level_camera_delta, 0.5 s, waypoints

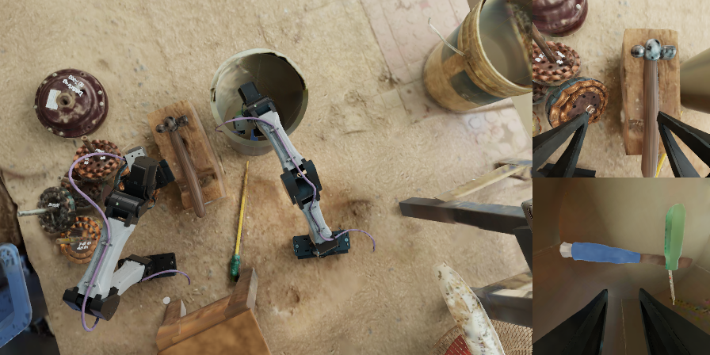R 2 1232 248, 5 100 2, -16 -1 99, 38. L -337 1079 77, -9 89 45, 93 -8 35, 89. Camera 1305, 1 100 5, 100 -1 0

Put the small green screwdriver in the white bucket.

R501489500501500501500 L500500500500500500501
